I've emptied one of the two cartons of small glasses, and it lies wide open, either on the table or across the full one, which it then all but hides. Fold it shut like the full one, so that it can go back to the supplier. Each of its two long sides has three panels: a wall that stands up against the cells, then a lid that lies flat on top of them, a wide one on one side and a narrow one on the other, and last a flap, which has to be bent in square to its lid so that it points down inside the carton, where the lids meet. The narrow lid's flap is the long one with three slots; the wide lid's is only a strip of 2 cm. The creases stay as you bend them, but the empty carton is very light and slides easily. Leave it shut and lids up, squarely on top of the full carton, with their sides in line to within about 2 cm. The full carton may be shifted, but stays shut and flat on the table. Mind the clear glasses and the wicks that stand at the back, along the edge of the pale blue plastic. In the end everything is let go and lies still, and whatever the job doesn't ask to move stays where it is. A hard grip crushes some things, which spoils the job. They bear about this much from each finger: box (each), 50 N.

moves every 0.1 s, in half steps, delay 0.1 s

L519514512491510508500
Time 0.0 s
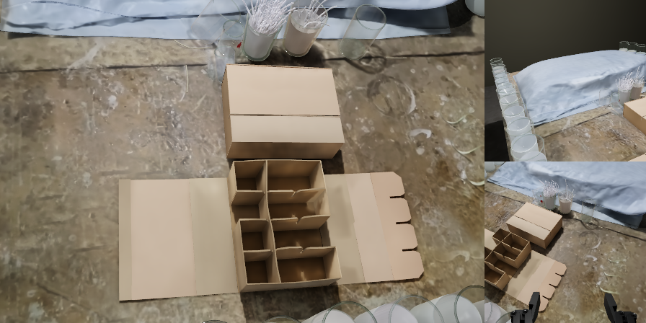C563 R649606300457558570585500553071e670616191 L435638294522527594597502477071e469648172

L536530525485520516500
L547538531482526521500
L545540529480526520500
L545538529480528520494
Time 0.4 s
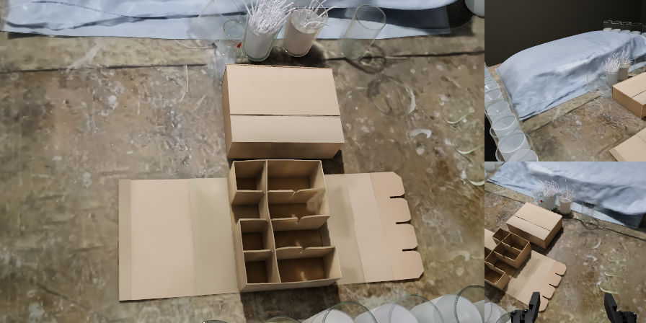C563 R649606300457558570585500553071e670616191 L442643298530539587593510464071e462643174

L547536531480526520494
L545536529482526521493e434446528
L545538527482526521500e434440531
L542544524479526522500
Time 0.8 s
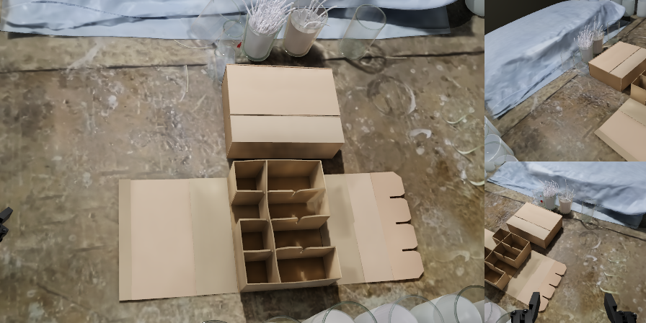C563 R649606300457558570585500553071e670616191 L451651304538555575582517446064e449634179

L542544524480526520500
L539544522482526521495
L537546518482526521495
L535548514480526523495
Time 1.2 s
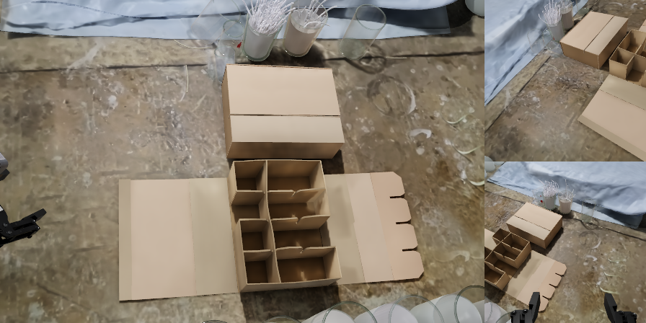C563 R649606300457558570585500553071e670616191 L459660309541570559568519429060e438623189

L532550514480526523500
L530552510482526521500
L527552511483524522500
L533550513483524520495
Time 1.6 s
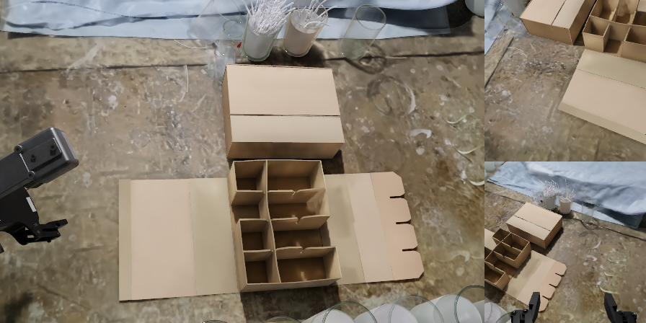C563 R649606300457558570585500553071e670616191 L465672310538584540551517416057e433615202

L539550512482526517495
L537552511484526518494
L537556508484524518500e512512570
L535554504484522515500e511500566
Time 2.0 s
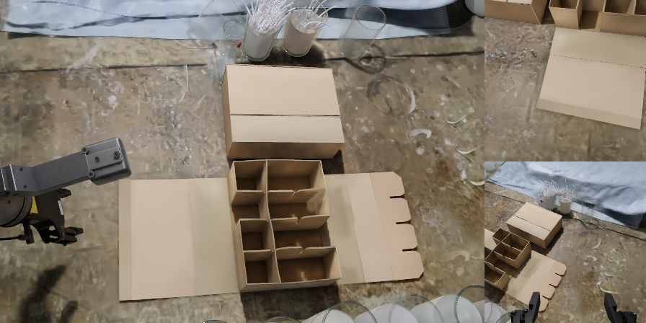C563 R649606300457558570585500553071e670616191 L471683311530593522533512406051e436623215

L523546503486520515500
L519536504489516512500
L513520502494510505500
L512516501496508505500e499484524
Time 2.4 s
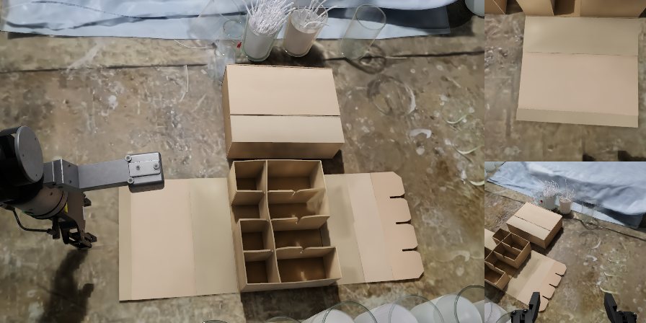C563 R649606300457558570585500553071e670616191 L476692311524597510520506402050e438624226

L510518500494508508500e498478529
L506518499494508508500
L506514502495506506500
L504514501495504504500
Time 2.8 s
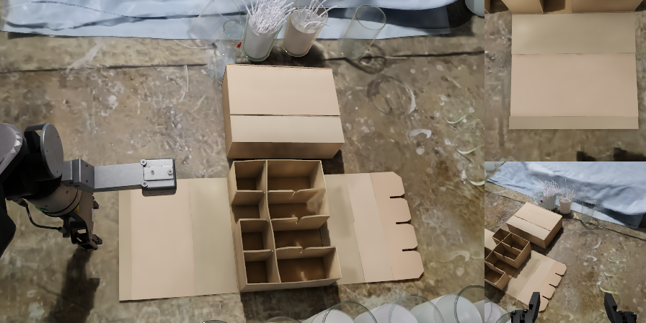C563 R649606300457558570585500553071e670616191 L478695312520598506515503401050e439621230

L507512500496504502500e499480522
L504510501498504503500e496472522
L497508500497506508500
L499508502496504505500
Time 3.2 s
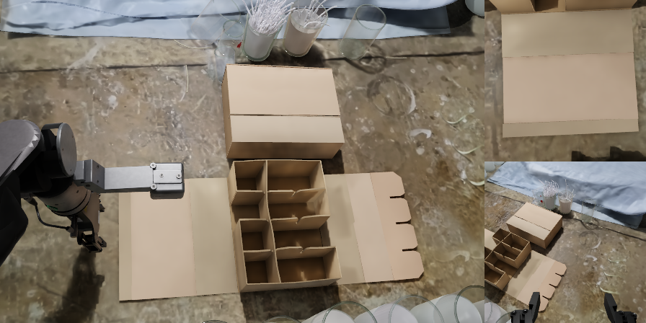C563 R649606300457558570585500553071e670616191 L479698311518598503511501401050e439619234

L504506501
Le498490506
Le498488503
L496498499
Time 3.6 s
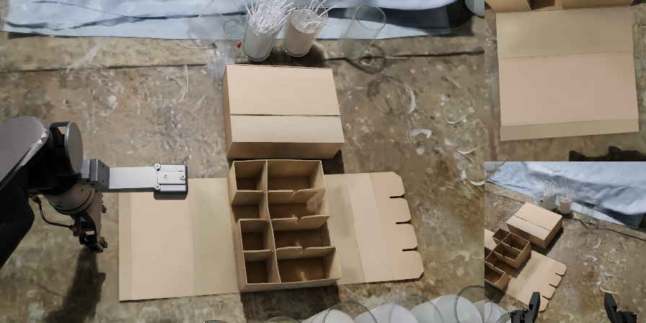C563 R649606300457558570585500553071e670616191 L480699312517599501510499400050e439618236

hold
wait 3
Re500500500
R498504503e500504503
R497508508500498503500e501508506
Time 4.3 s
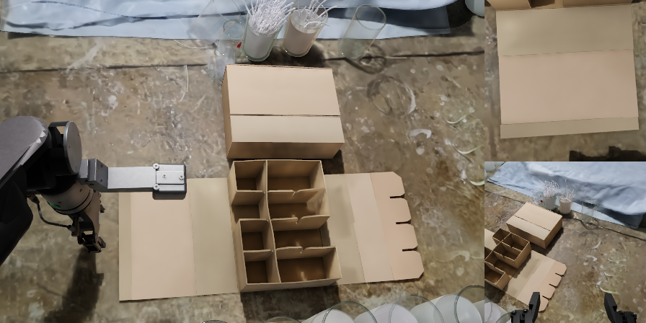C563 R649606300457558570585500553071e670617191 L479699311516599501510499401050e439618236

R494512511501496506500e502512511
R494514515501496506500e502516514
R491518518500494507500e503518520
R487522523501492508500e503520522
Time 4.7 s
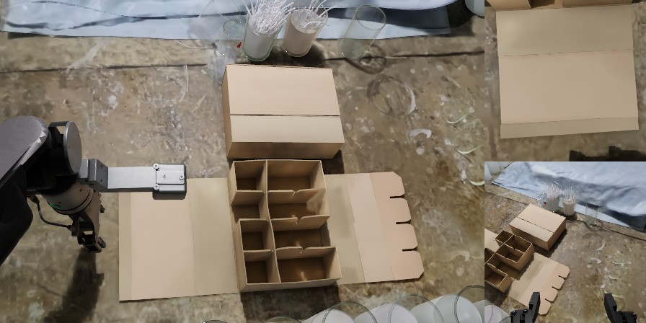C563 R648609302453556568584503555071e670619193 L479699311516599501510499401050e439618236

R483524525501492508500e502524524
R478528529501490508500e501526528
R473530532501488508500e502528534
R469532534500488510500e502528537
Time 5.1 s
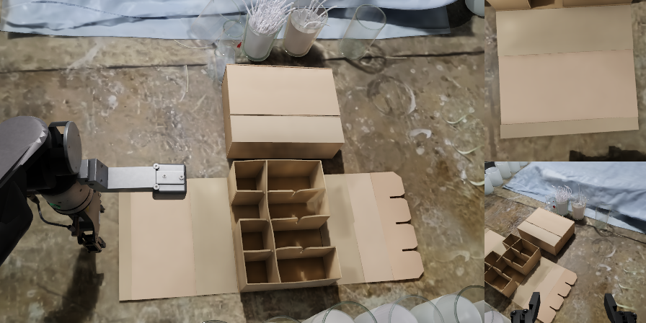C563 R644614307446553565580507560071e670623198 L479699311516599501510499401050e439618236

R462534534500486510500e501528541
R457536537500484507500e500526543
R451536538501482506500e501524548
R444538538501482506500e500524550
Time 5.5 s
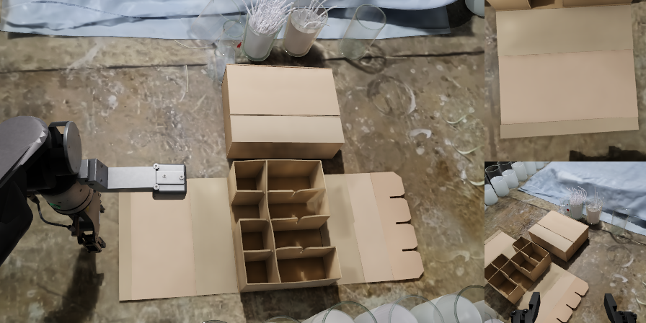C563 R637622314437550559573512567071e670629206 L479699311516599501510499401050e439618236

R438540539501480506500e499522552
R434540538500478503500e501518556
R432540536500478500500e501514558
R429540531500478497500e498512559
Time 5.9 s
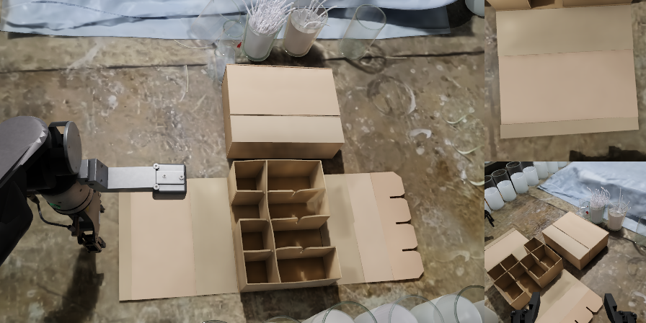C563 R624631321428549549562513577071e670633216 L479699311516599501510499401050e439618236

R427542530499478494500e498508559
R425542526500476493500e499504562
R427544523502476491500e498500559
R431546518500476490500e498496559
